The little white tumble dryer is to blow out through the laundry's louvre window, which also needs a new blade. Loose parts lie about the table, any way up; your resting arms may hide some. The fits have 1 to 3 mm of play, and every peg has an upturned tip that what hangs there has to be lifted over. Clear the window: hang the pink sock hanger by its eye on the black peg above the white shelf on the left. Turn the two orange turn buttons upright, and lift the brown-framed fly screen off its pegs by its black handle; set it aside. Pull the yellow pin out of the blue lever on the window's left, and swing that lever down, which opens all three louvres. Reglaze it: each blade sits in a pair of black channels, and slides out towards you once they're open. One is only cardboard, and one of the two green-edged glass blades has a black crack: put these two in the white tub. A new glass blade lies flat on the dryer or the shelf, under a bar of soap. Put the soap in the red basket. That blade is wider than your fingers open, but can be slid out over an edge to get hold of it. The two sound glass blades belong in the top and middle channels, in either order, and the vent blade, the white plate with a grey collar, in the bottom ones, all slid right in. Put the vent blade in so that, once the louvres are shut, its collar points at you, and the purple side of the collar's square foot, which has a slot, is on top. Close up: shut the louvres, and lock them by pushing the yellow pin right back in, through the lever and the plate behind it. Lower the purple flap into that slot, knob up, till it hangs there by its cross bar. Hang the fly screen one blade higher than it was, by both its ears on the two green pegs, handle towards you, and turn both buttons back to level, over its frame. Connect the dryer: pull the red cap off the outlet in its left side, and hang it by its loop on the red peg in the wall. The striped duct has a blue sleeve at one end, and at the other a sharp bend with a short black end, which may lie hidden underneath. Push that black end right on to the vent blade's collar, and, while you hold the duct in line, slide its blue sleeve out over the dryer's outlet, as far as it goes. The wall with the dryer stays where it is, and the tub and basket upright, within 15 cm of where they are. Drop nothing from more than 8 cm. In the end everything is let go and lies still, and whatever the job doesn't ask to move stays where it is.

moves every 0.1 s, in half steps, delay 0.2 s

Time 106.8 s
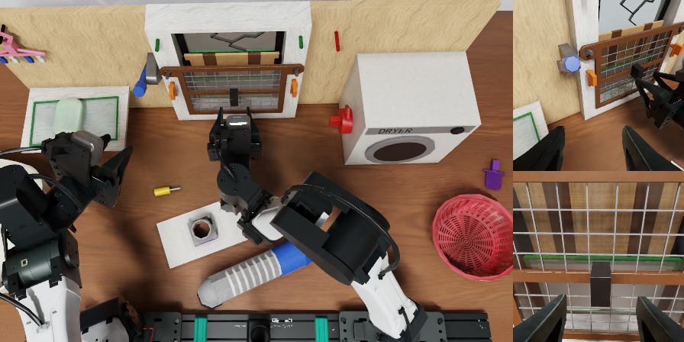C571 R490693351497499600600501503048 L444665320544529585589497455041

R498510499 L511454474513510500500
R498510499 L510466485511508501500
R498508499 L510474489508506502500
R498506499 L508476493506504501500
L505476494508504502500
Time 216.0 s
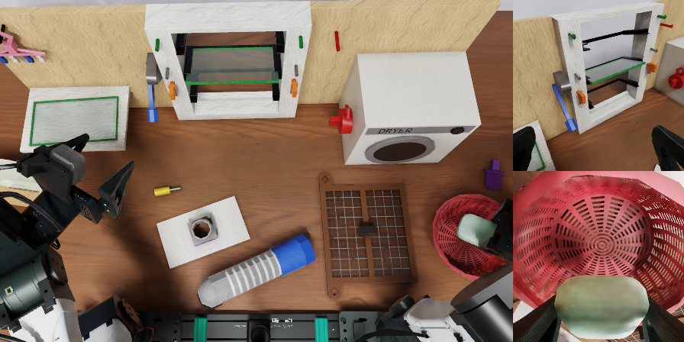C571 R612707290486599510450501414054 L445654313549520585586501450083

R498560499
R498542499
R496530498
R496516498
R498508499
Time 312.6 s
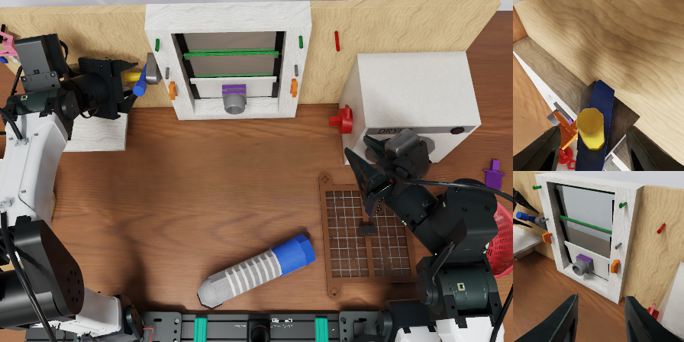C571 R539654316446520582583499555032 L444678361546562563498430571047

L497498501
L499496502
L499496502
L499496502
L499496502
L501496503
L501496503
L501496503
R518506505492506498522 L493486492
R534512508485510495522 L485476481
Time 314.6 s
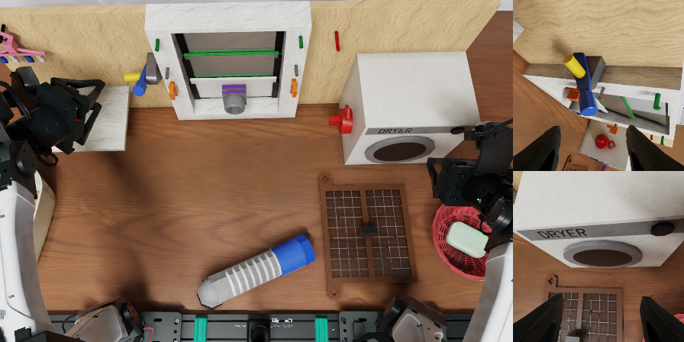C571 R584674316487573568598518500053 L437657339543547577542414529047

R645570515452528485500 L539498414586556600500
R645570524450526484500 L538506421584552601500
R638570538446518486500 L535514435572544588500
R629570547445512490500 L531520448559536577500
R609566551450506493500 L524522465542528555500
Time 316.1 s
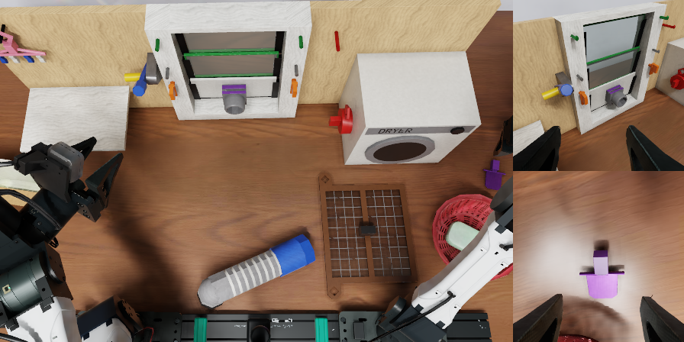C571 R634714334498600495596501473053 L445653314549520585587501450047

R501508503
R501508503
R501508503
R501508503
R498504504
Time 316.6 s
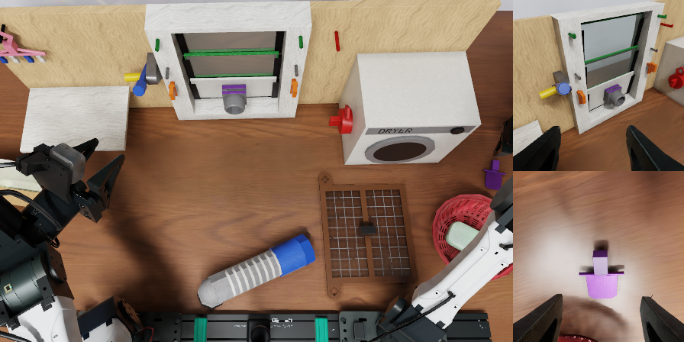C571 R634714334498600495596501473053 L445654314550520584586500449047

R498502504
R501500503
R502500501
hold
hold
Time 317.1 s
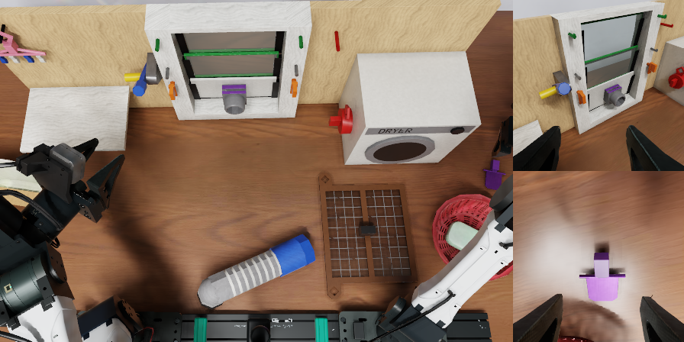C571 R634715334498600494597501474053 L445654314550520584586500449047

hold
R500510500
R500520500500498500500
R497536496
R491552491495496502500
R486562484493494505500
R484564483491494504500
R485552486493494505500
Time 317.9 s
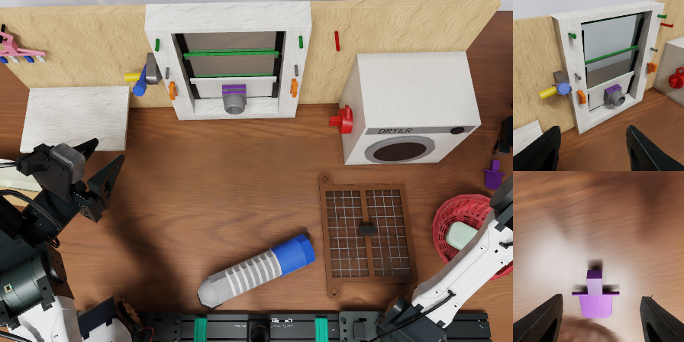C571 R636719336501600498597499475053 L445654314550520584586500449047

R484540487493496505500
R486526488496498504500
R487518487496498504500
R487514487496498504500
R487512487496500504500
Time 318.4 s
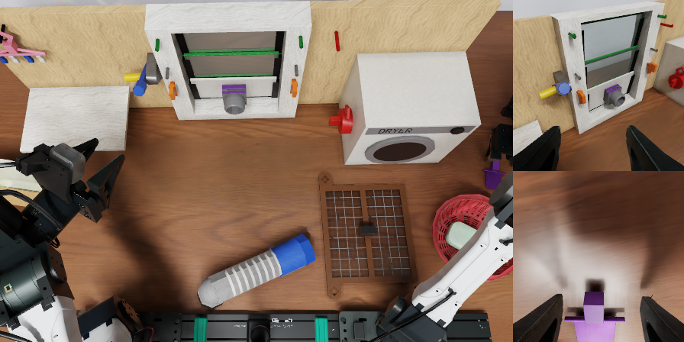C571 R635726336501600496597499478053 L445654314550520584586500449047

R487512487496500504500
R488512489496500504500
R490506493
R493504496
R493502496
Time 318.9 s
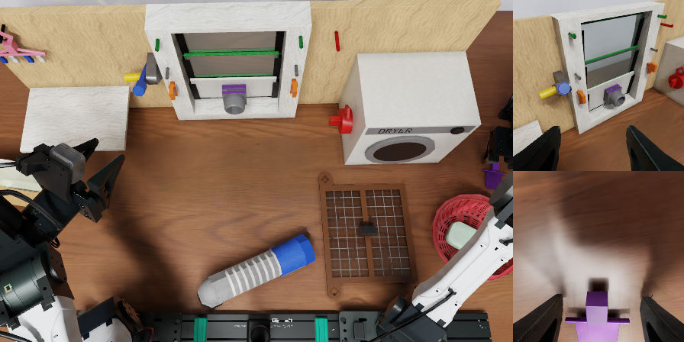C571 R635727335499600495598499478053 L445654314550520584586500449047

R496500498
hold
hold
R500498500500500500460
R500498500500500500460
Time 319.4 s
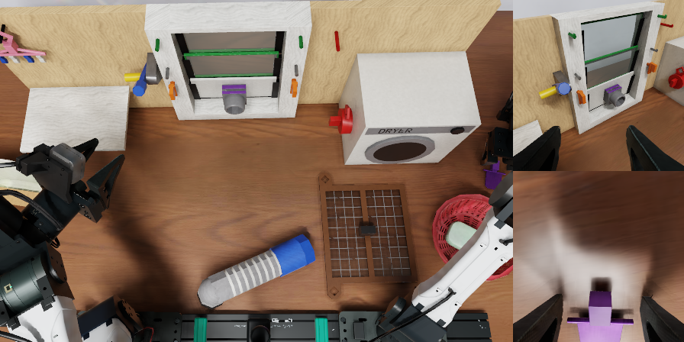C571 R634728335499600494598500478053 L445654314550520584586500449047

R502498501500500500468
R502498501500500500486
R502498501500500500487
R502498501500500500487
R502480501500500500487
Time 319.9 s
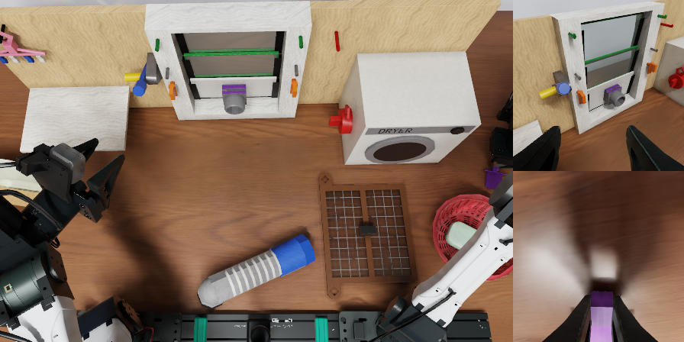C571 R634728335499600494598500478013 L445654314550520584586500449047

R502464501
R502426505506498496490
R503394508514496494490
R491358504525490490490
R484326505537484485490
R457316492541480485490
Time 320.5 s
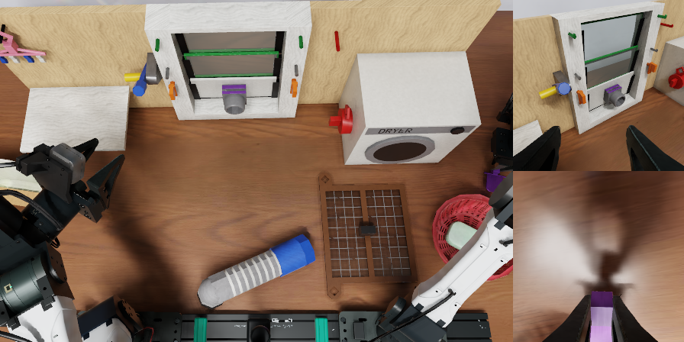C571 R632722332496599491598502479013 L445654314550520584586500449047

R434328475538476488490
R410352466532476489490
R394366462530476489490
R378384454526480489490
R371396450524484488490
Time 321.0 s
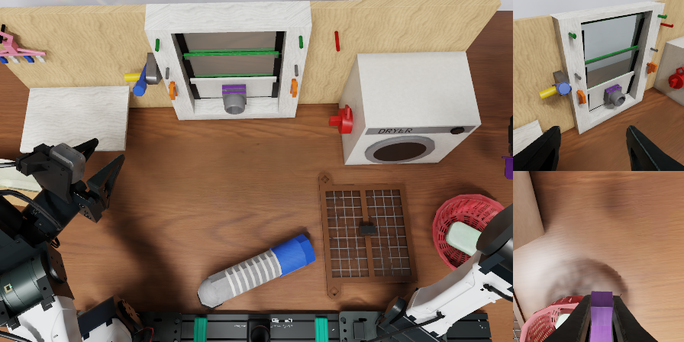C571 R622689328507599513599495491013 L445654314550520584586500449047

R363416446522492488490
R363432444517500488490
R364454449516510486490
R370468456517520484490
R379480486524530483490
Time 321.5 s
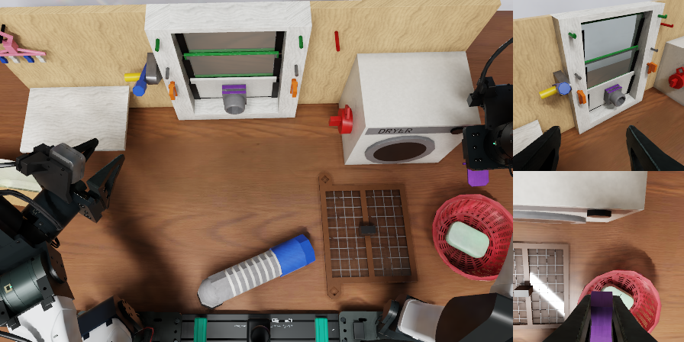C571 R591671319511595528599487505013 L445654314550520584586500449047

R391486512533538483490
R397490544545540487490
R397490562552538490490
R395492570553532498490
R394500572551526501490
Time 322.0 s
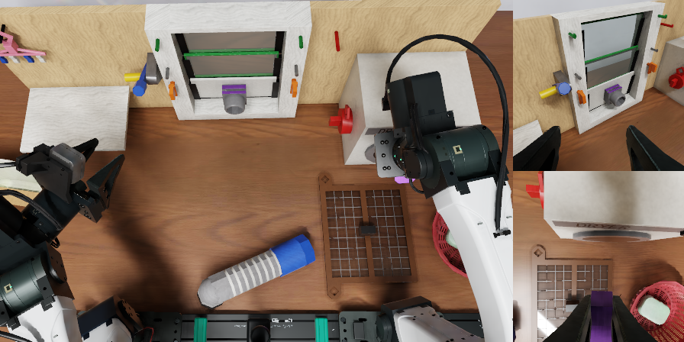C571 R559668321520587545597478501013 L445654314550520584586500449047

R391502568550520507490
R389504565547516508490
R384508560546510512490
R382512557546506512490
R383516555546500512490
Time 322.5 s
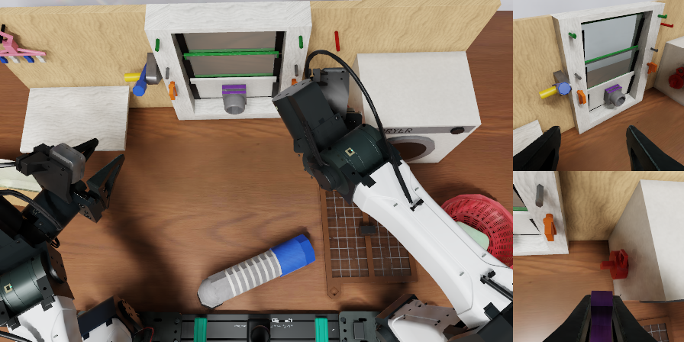C571 R529669337517569570599485491013 L445654314550520584586500449047

R383520553544496511490
R397524553542494506490
R408526552542492501490
R442522544538492492490
R466520536530494486490
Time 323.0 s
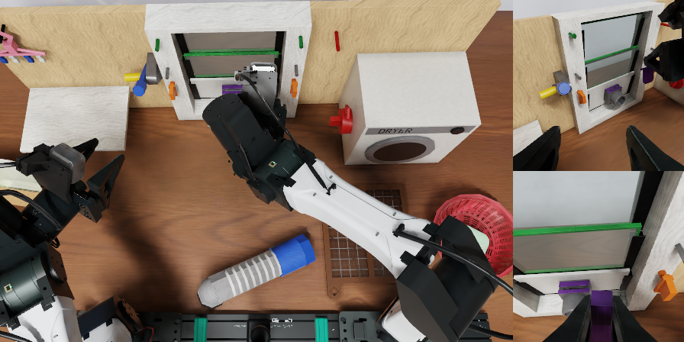C571 R498672351501542591600506496013 L445654314550520584586500449047

R488514541525496481490
R495510549524498483490
R505522552515500483490
R513534554506502483490
R511530539501502489490
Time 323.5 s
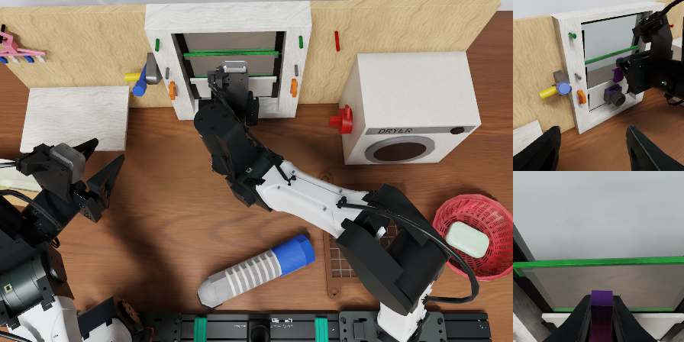C571 R488674360496519598600506503013 L445654314550520584586500449047

R503514524
R499492515505498503490
R500482513506500505490
R501482512504500504490
R504484511504500504490
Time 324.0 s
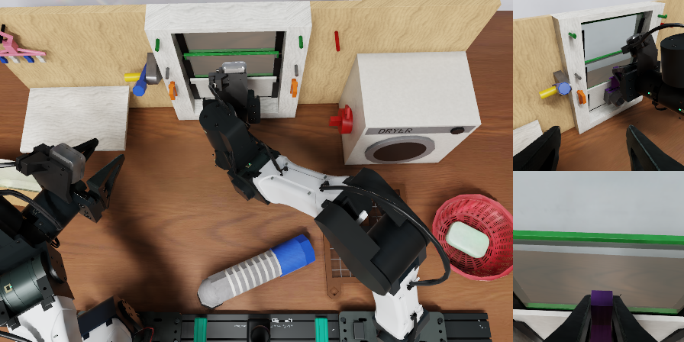C571 R489682365497520598600498503013 L445654314550520584586500449047

R504484511504500504490
R504484511505502503490
R504486509
R501488507
R502492505
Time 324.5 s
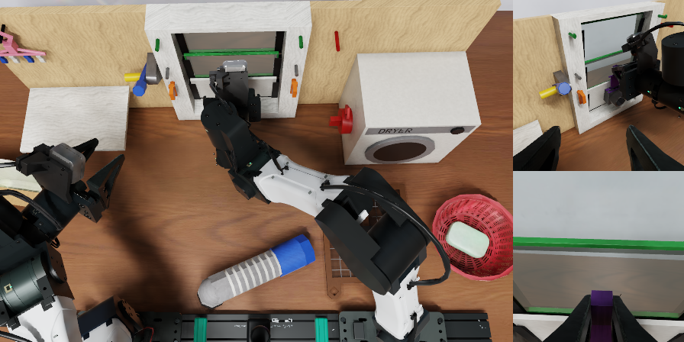C571 R490681366497519598600499503013 L445654314550520584586500449047

R501496503
hold
hold
hold
hold
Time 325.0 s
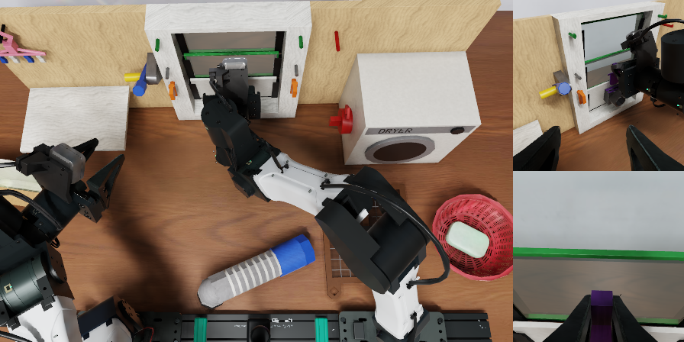C571 R490680366497518598600500503013 L445654314550520584586500449047

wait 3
R501506498
R501514498
R501522498499500502490
R502528496
R504526496
R505522494
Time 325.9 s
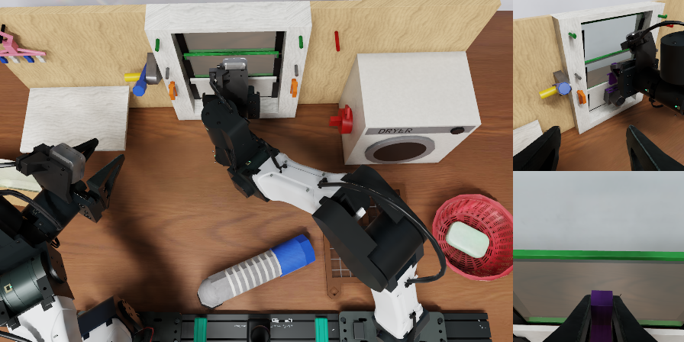C571 R489680367497516599600501503013 L445654314550520584586500449047

R505520494
R505520494
R505520494
R505520494
R505520494
R504514496
R501508498
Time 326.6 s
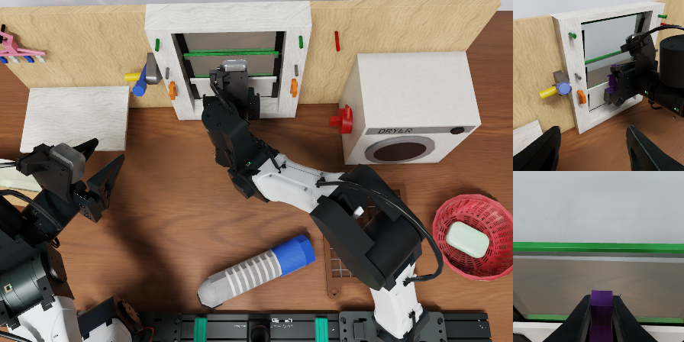C571 R489682367497517599600501503013 L445654314550520584586500449047

hold
hold
hold
R500504500
R500506500
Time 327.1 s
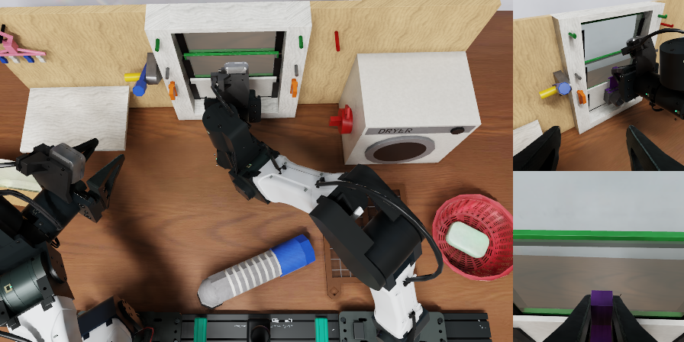C571 R490683366497517598600500502013 L445654314550520584586500449047

R499510502
R499512502
R499514502
R497514501
R497514501
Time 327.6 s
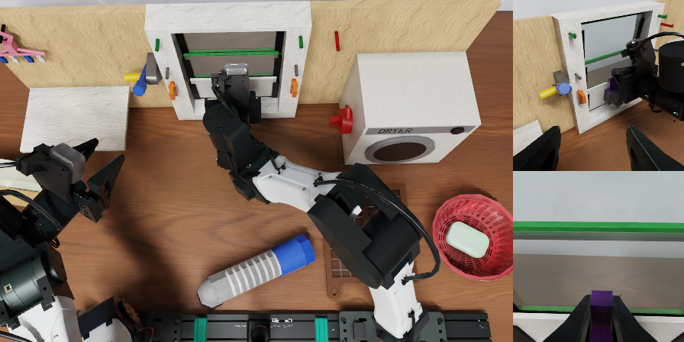C571 R490685366498518598600501502013 L445654314550520584586500449047

R497514501
R497512501
R497508501
R499508502
hold
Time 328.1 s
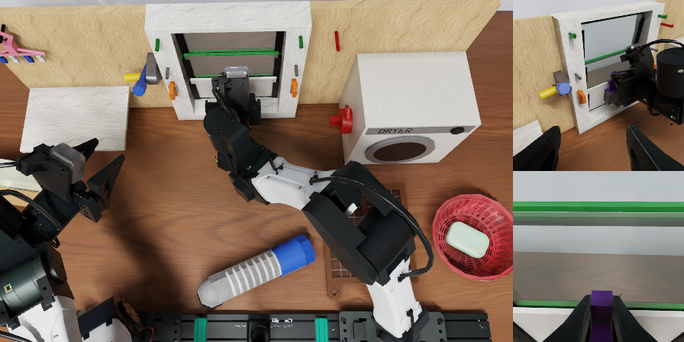C571 R490687367498518598600501502013 L445654314550520584586500449047

hold
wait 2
R498508499
R498516499498500499490
R498526499
R498532499
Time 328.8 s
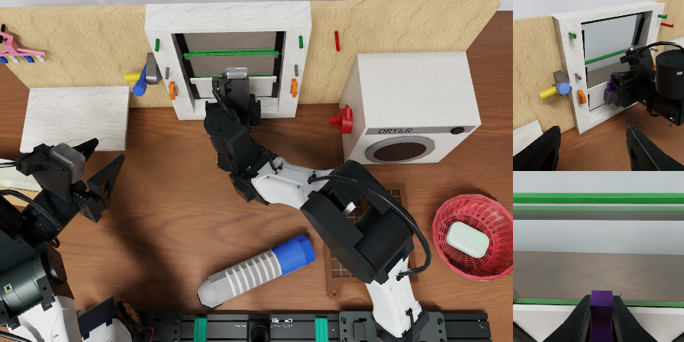C571 R490688367498518598600501502013 L445654314550520584586500449047

R498530499498498499490
R498528499
R498516499
R500506500
hold
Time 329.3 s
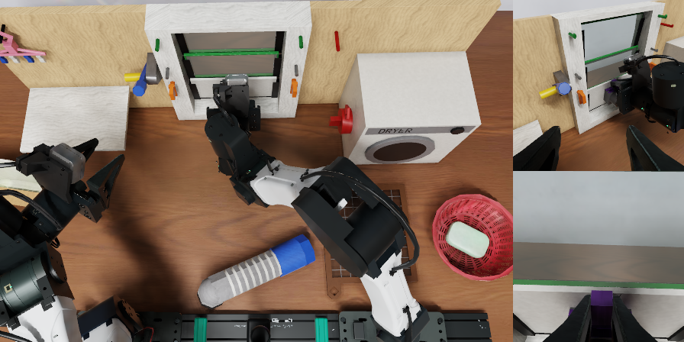C571 R490694367497519598600500503013 L445654314550520584586500449047

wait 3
R498500499500500500529
R500500500498500499529
R500500500500500500520
hold
hold
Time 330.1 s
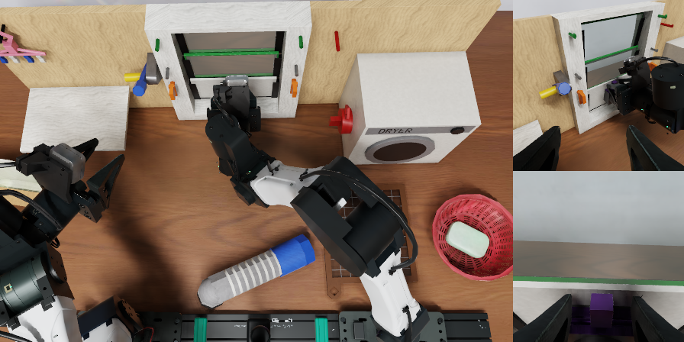C571 R490695367497519598600500503041 L445654314550520584586500449047

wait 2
R498494486500500500507
R499488470500500500507
R501472440498500499500
R503446414
R511438412495494479500
R522434426489488463500
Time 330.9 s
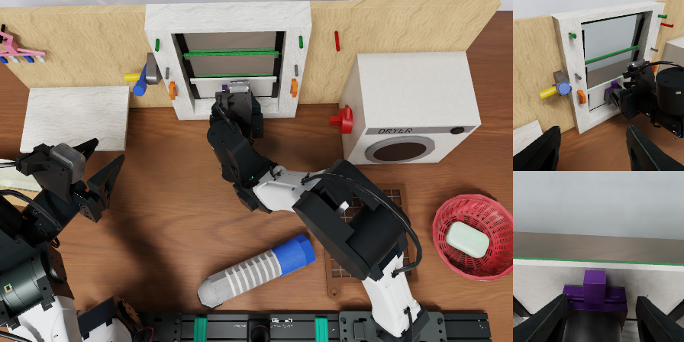C571 R491697361497522597600497504048 L445654314550520584586500449047

R545446442480476438500
R557460450473464421500
R566478446465450415500
R575490446458442414500
R584502435453436420500
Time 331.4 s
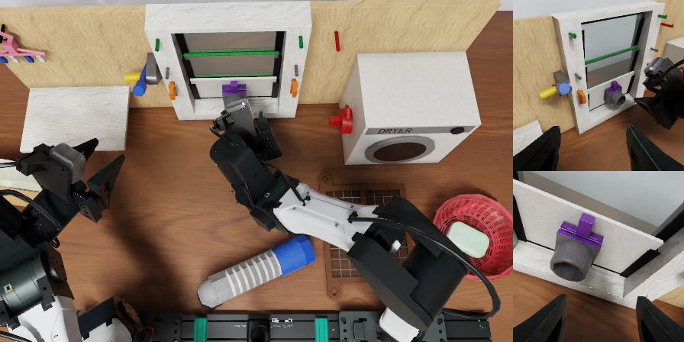C571 R498694347497541591593468518048 L445654314550520584586500449047

R588508428449430427500
R593510419446430439500
R594512413443430449500
R593512410443434462500
R592510407445436472500
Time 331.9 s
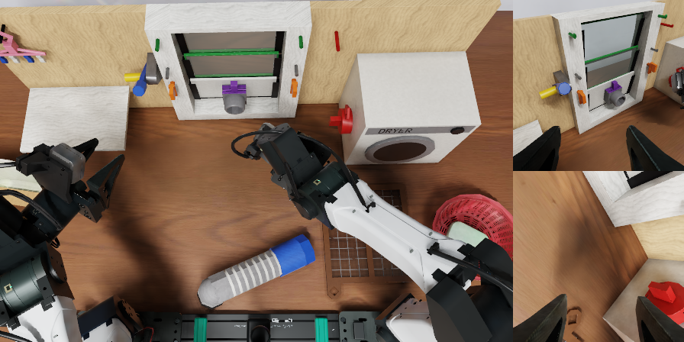C571 R521699332502576565552444564048 L445654314550520584586500449047

R589510404446440484500
R588510401445442490500
R578510407451448500500
R570510415457454505500
R550518431468460511500
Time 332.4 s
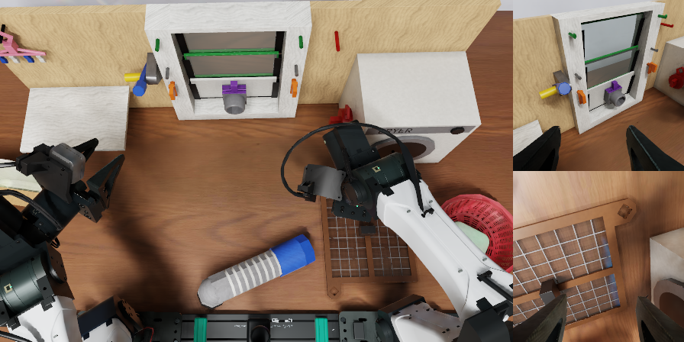C571 R549704309508597521517478596048 L445654314550520584586500449047

R536528447478466512500
R517528466488474510500
R504524479494480508500
R495510493499484506500
R495502497502490505500
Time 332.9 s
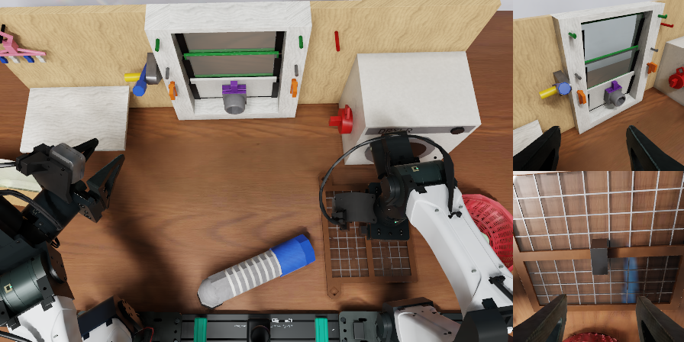C571 R560710297503600500503500600048 L445654314550520584586500449047

R496498500503492504500
R496498500503494504500
R496496500503494504500
R496496498501494503500
R496496498
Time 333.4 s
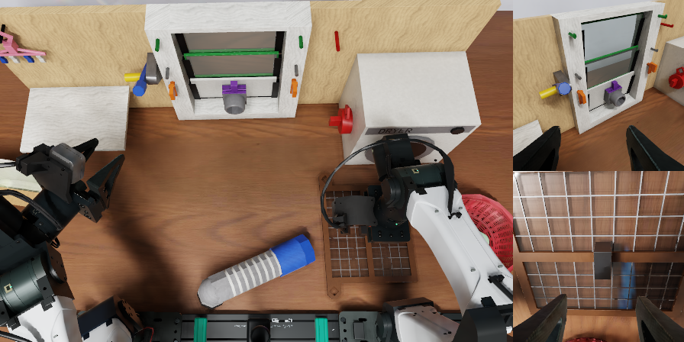C571 R560711296501600500499500600048 L445654314550520584586500449047

R498496499
hold
hold
hold
hold
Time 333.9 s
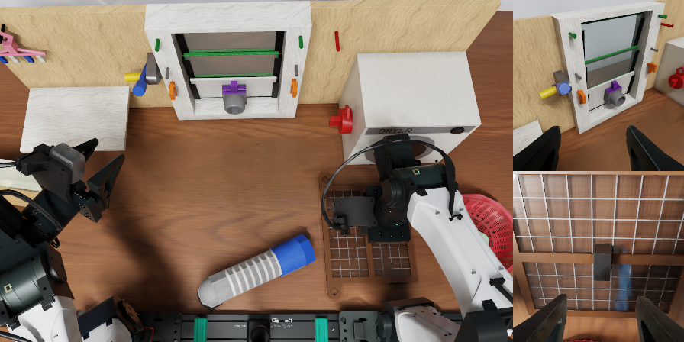C571 R559710297500600501497499600048 L445654314550520584586500449047

R498514499
R498528499
R496540498
R497544496
R498544495
R498542495
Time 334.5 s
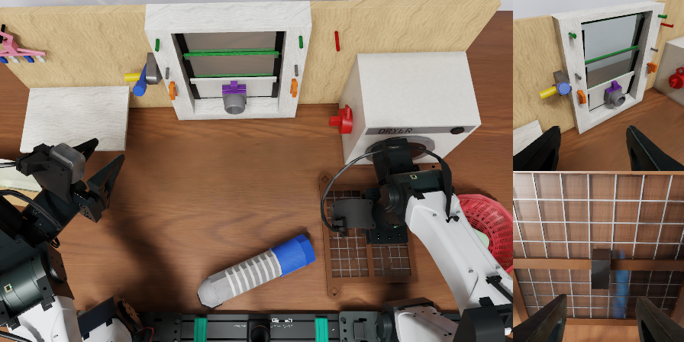C571 R559714297500600502497498600048 L445654314550520584586500449047

R497540496
R498540495
R498536495
R498532495
R500522496
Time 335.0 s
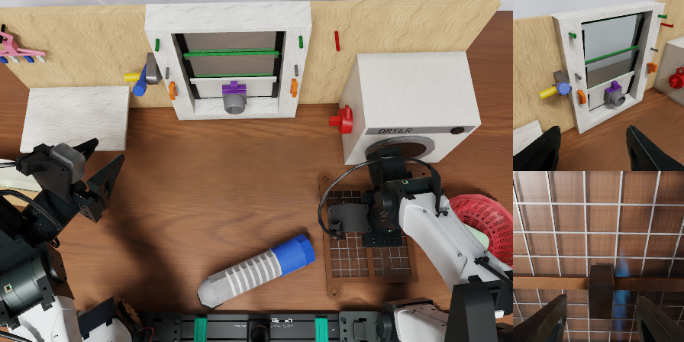C571 R559722297500600502497498600048 L445654314550520584586500449047

R500514496
R499508497
R498506499
R498506499
R498506499
R498504499
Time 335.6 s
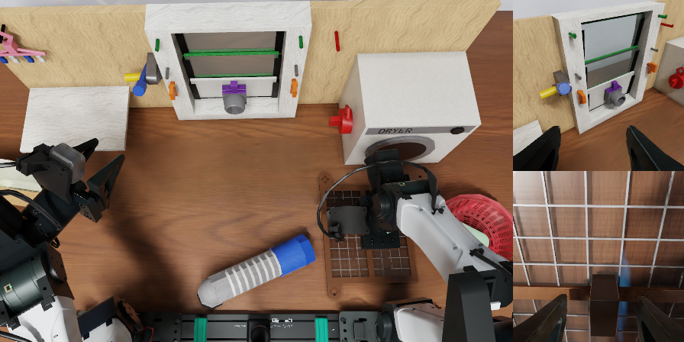C571 R559725296500600501497499600048 L445654314550520584586500449047

hold
hold
R499500502502500501460
R499500502502500501460
R498500499500500500475
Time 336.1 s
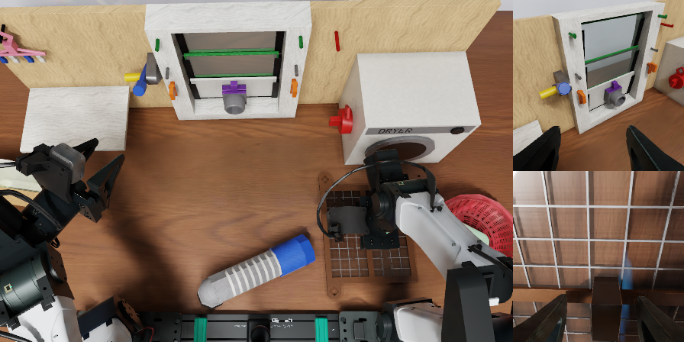C571 R559726296500600500497500600037 L445654314550520584586500449047

R499500497500500500485
R499500497500500500485
R499500497500500500485
R499484497
R499466497
R495428506501500498490
R488396523506500496490
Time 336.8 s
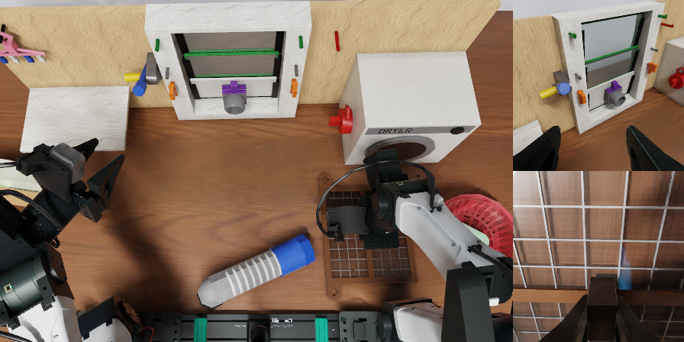C571 R559725295500600500497500600016 L445654314550520584586500449047

R476368546516504490490
R471358548519506485490
R469348538522510478490
R471340530527514473490
R479334523539520472490
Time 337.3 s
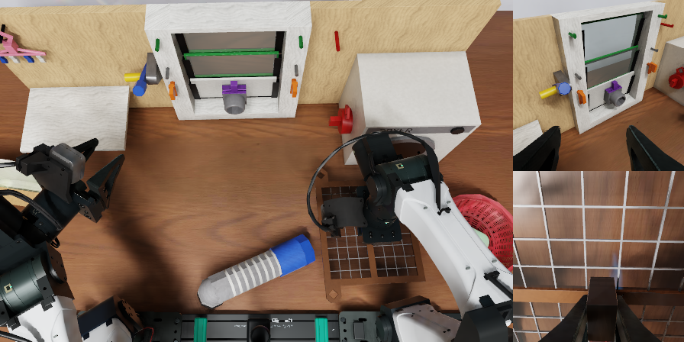C571 R554705294505600495495506600016 L445654314550520584586500449047

R486330520549524473490
R490332529570530477490
R491330540587536483490
R478358570603544501490
R465382595612550514490
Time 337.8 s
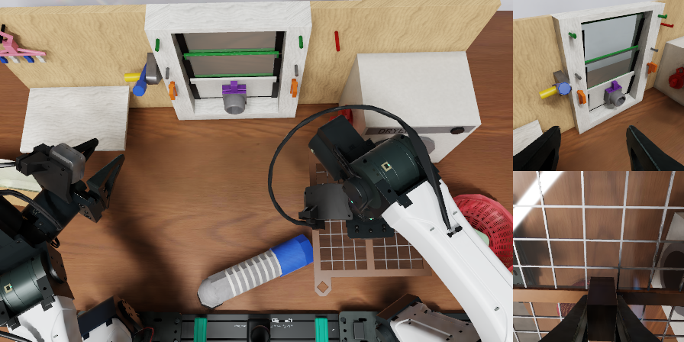C571 R546674295521597514499486599016 L445654314550520584586500449047

R446418616610554531490
R435436624605556540490
R434466617591554546490
R437490607579550547490
R441504594568546548490
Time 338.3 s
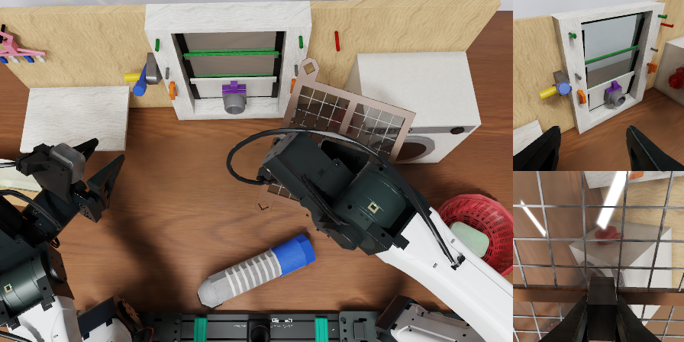C571 R529659315512573568533433566016 L445654314550520584586500449047

R445510582561542549490
R450512567554536552490
R453516557549532554490
R460518544544528556490
R460522538540524558490
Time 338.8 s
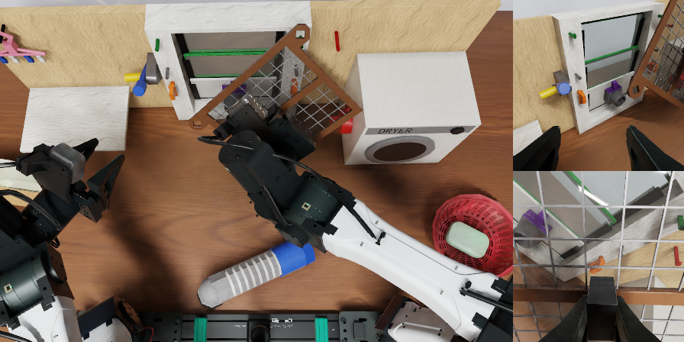C571 R509663334504540591573436525016 L445654314550520584586500449047

R462522526537520559490
R463524519535514560490
R469522509528510555490
R476522503522508549490
R481514515517506542490
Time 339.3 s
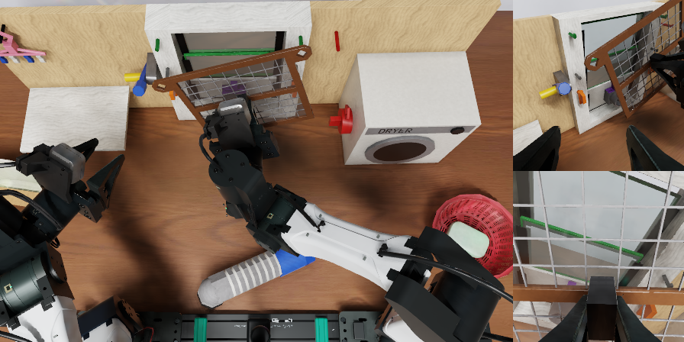C571 R495668341498513599596473505016 L445654314550520584586500449047

R485508530515504537490
R494502538511504523490
R498492539506502514490
R502476535506504510490
R502462528507504513490
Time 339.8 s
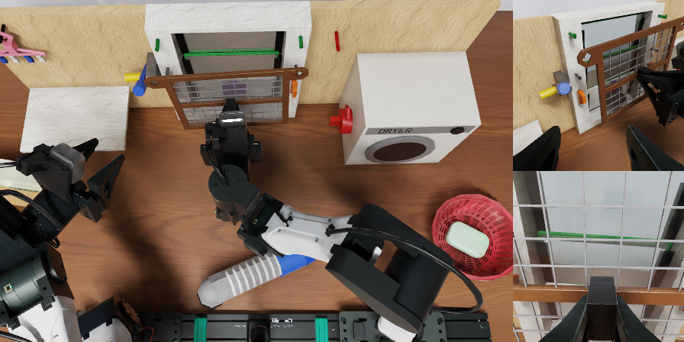C571 R490675343496503600600495504016 L445654314550520584586500449047

R499464520506504510490
R501466516506504510490
R503468517507504508490
R503468517505504507490
R503476513504504506490
